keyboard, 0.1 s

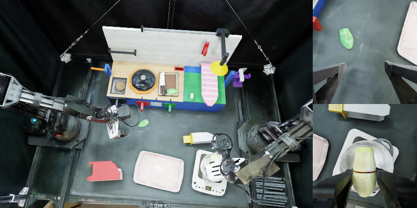R 260 854 73, -4 97 24, 98 0 18, 31. L -129 909 245, 58 81 -5, 17 -19 -97, 61. Camera 990, 1 93 38, 100 -1 0

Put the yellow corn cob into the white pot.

R> f11 w1 x31
